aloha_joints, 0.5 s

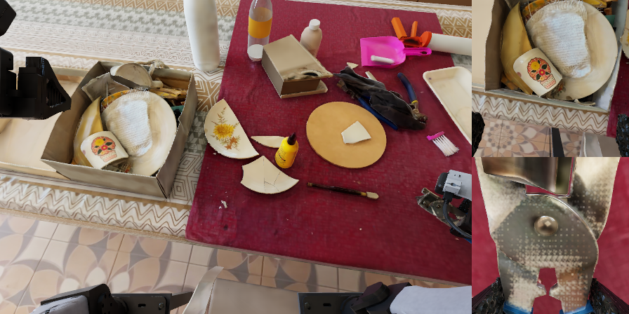R joints -54 99 65 -57 0 -108, 169 -467 49, -2 3 -100, 80 -60 -3, 56. L joints 12 77 98 -85 7 11, 272 270 306, 45 -2 -89, -2 -100 1, 94. Camera 59 -4 561, 45 0 -89, 0 -100 0
[0.211, 1.342, 1.715, -1.484, 0.120, 0.195, 1.00, -0.951, 1.736, 1.134, -0.998, 0.002, -1.890, 0.60]

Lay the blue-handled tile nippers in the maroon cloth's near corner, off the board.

[0.211, 1.342, 1.715, -1.484, 0.120, 0.195, 1.00, -1.019, 1.751, 1.089, -0.905, 0.001, -2.007, 0.16]
